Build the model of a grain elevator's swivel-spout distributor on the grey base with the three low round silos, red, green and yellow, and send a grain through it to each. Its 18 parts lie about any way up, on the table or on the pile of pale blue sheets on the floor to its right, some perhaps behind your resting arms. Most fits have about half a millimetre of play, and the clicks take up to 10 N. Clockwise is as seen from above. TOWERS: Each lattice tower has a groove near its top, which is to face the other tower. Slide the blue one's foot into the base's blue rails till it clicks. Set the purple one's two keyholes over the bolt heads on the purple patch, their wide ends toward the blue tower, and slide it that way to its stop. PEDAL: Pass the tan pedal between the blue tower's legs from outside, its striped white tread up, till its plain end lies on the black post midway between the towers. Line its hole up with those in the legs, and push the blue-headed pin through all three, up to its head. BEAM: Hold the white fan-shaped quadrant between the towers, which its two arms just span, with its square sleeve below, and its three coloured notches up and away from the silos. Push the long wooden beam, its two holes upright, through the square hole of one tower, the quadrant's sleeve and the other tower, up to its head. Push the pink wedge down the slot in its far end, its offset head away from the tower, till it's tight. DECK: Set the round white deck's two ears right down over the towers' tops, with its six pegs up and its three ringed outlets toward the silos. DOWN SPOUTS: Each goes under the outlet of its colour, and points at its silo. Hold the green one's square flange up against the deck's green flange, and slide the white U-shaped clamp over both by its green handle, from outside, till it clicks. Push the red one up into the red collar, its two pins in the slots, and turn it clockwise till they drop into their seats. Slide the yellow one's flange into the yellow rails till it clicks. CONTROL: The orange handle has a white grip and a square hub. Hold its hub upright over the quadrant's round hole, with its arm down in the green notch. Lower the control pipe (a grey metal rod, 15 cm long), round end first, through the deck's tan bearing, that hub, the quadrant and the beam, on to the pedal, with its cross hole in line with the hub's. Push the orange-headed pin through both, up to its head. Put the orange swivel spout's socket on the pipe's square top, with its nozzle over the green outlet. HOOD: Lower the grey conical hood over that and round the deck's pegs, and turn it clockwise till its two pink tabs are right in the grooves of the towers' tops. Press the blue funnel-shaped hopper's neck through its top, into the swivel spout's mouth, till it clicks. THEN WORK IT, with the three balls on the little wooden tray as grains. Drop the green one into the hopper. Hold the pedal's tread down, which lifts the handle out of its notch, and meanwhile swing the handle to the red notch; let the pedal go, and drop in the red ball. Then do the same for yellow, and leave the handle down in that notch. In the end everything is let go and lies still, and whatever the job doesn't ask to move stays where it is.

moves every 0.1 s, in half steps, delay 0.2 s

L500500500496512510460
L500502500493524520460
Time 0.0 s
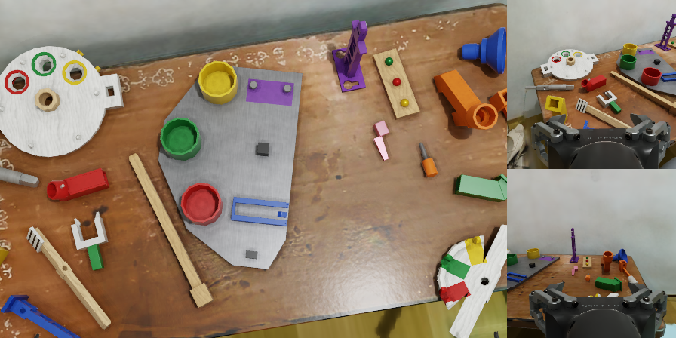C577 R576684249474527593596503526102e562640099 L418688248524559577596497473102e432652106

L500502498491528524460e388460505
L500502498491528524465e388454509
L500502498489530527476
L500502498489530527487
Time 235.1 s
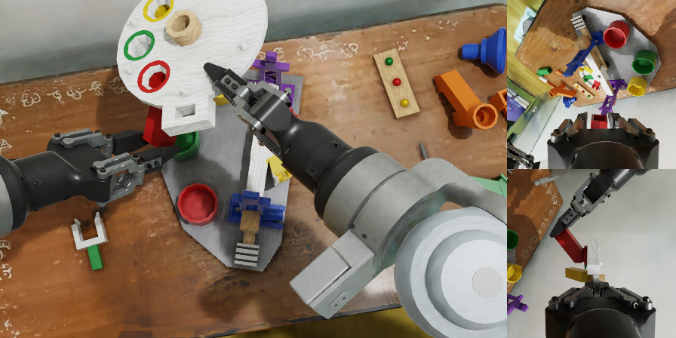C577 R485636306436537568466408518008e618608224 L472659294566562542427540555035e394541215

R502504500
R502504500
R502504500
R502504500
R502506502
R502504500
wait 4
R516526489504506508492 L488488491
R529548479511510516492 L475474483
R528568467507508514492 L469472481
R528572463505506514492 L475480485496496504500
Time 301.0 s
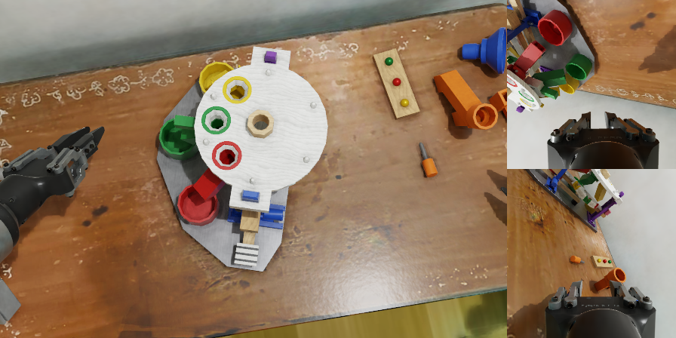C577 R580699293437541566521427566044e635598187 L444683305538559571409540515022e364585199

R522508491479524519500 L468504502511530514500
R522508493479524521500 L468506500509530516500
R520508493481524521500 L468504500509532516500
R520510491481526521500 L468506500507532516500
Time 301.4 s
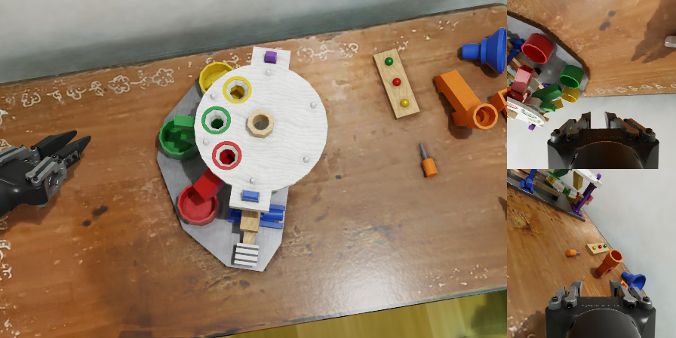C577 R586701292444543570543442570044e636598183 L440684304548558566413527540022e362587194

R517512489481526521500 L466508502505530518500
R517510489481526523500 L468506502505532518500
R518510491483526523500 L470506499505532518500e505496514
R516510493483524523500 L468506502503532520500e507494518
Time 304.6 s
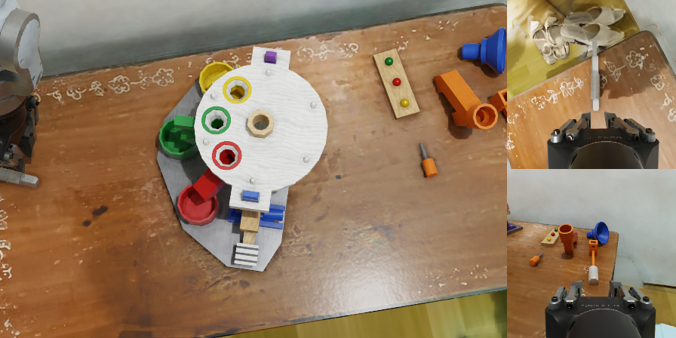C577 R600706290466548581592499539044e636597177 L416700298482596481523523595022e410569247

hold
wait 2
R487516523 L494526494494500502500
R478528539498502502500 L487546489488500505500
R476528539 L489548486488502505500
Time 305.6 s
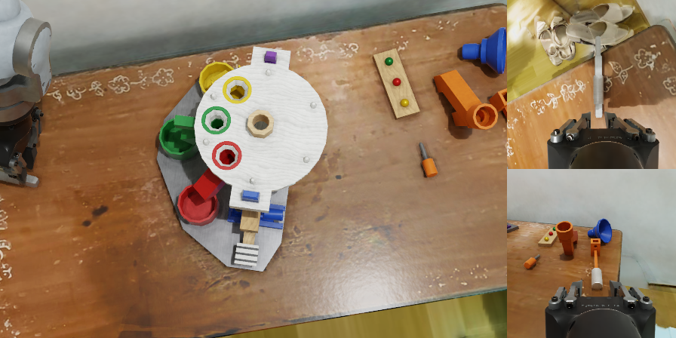C577 R595711297466548581592501539044e635600188 L413708295479594474522530593022e413577251

R497508518 L498512500
R499506516e498512506 L498510500
R499506516e498512504 L500508500
R499506514 L498506500
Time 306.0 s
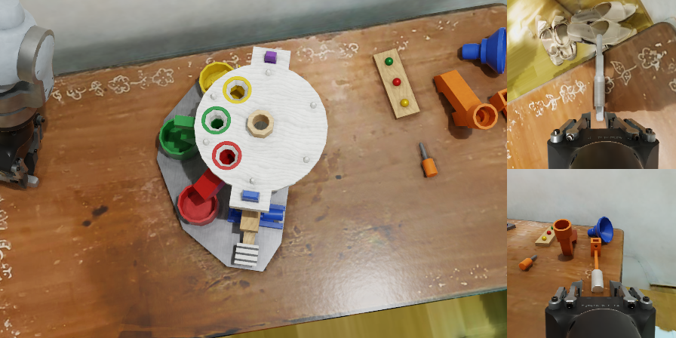C577 R594713301466548581592500539044e634601193 L412711294479594473521531593022e413579251

R497506512 L498506502
R498502510 L498506502
R502500508 L498506500
R504500506 L498508500
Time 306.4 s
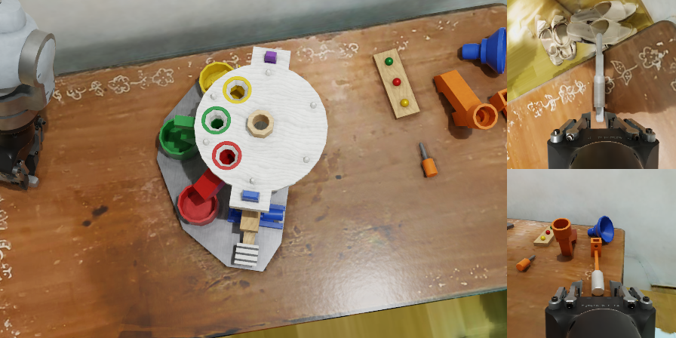C577 R593714303466548581592500539044e634603194 L412713294479594473521531593022e413580251

R502500504500500498460 L500506500500502500477
R502498504500500498460 L500504500500502500478
R500496504502500500467 L500500502500500500487
R500496504502500500481 L500500502500500500489
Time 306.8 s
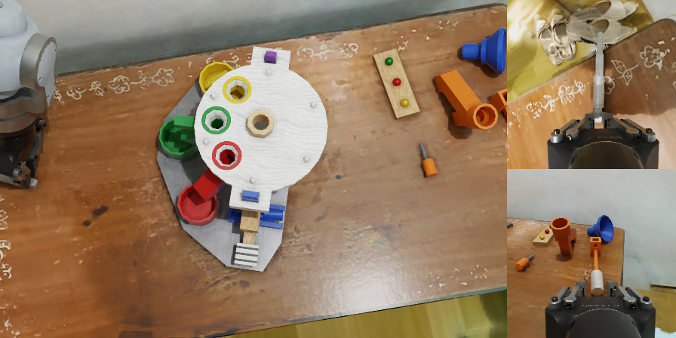C577 R593715303466548581592500539026e633603194 L412714294479594473522531592013e413580251

R502498504500500500481 L500500502500500500489
R502500504500500500481 L500500502500500500489
R502498506
R502496506
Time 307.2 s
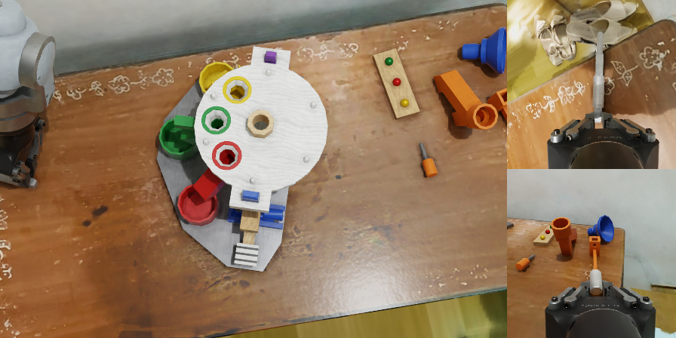C577 R593715303466548581592500539019e633603194 L412714294479594473521531592012e413581252

R500498504
R500498504
R500498504
R500498504
R500498504
R500498504
R500498504
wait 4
R500472500 L502470500
R500444500 L502442500
R488424511504490502490 L526440499508492492490
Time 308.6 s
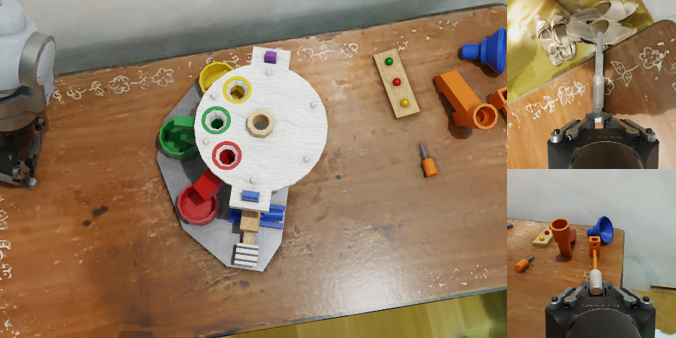C577 R593714303466548581592500539019e634603194 L412713294479594473522532592012e413580251

R473422517504478504490 L550458492513484483490
R479436519504480502490 L551474488511486483490
R481444519506482500490 L556472489511486483490
R471450511504476502490 L564466493513484481490
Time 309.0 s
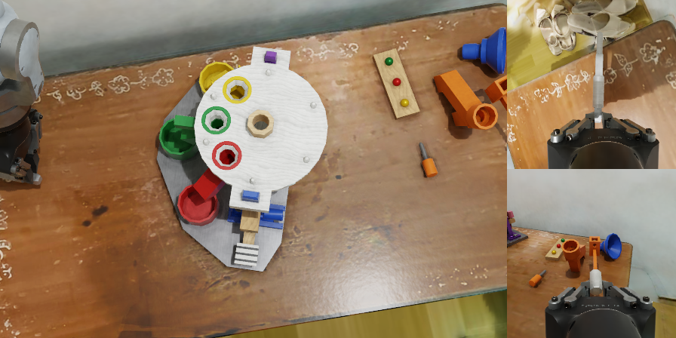C577 R590702304458548577588501548019e635599188 L418704293487596477517525595012e408571247

R473454511502478502490 L556466495511486483490
R473464513502478500490 L558466497511486483490
R460470508502476500490 L562464499513484481490
R462474508502476500490e497510512 L560464499511486481490
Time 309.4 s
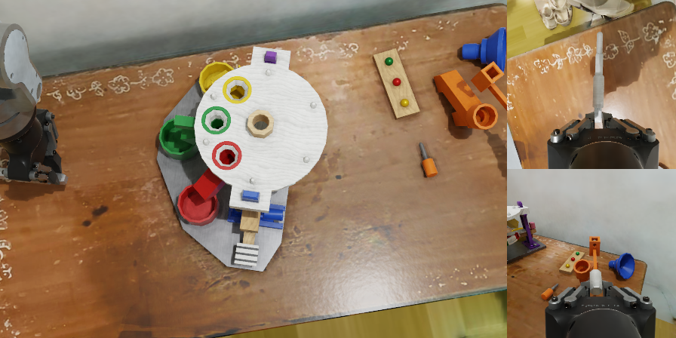C577 R584693306446546570579501561019e635598187 L429698292501599484509516598012e401566241

R460480504502476500490e497512516 L560462501511486483490
R458488500502476500490 L562460505513484483490
R456494496500476500490 L560460505513484481490
R456494496500476498490 L558458505511486481490
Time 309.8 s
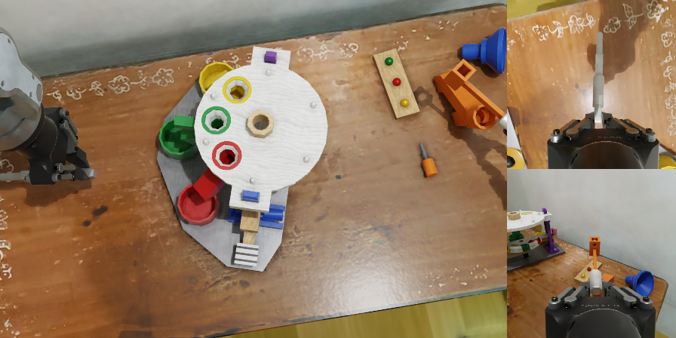C577 R576689307434545560568500574019e635599191 L442691293514599494499507600012e395564235

R452496496502476498490 L560456507511484481490
R452498496502476500490 L561456509513484483490
R452502492500476498490 L559456509513486483490
R453506490500476496490 L561454509511486481490
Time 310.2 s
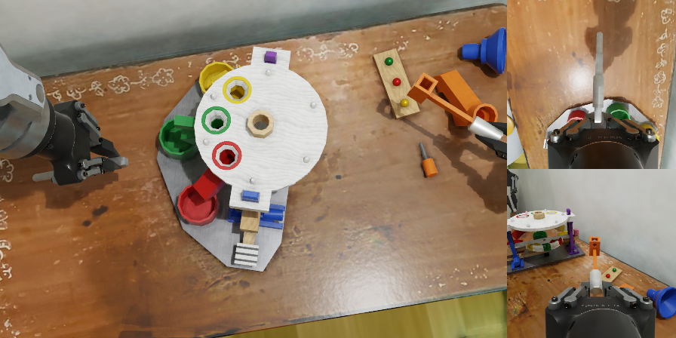C577 R566688305425546548554500584019e633600197 L454683295527596505487499599012e389563229

R451506490500476498490 L557456511511486483490
R451508490500476498490 L555456511513484483490
R451510486500474496490e484518533 L557452511513484481490
R455510486498476496490e485520529 L551454510511486483490
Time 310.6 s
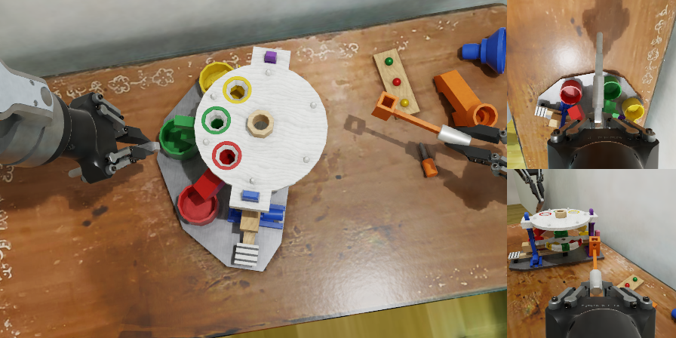C577 R556689303419547534539499592019e630601205 L465675297537591516476493597012e385564225

R453508486498476496490 L551454512511486483490
R451512482498474494490 L553452513513484481490
R457508484498478496490 L545458510511486483490e493496488
R478502495500488498490 L544458508511486481490e494496490
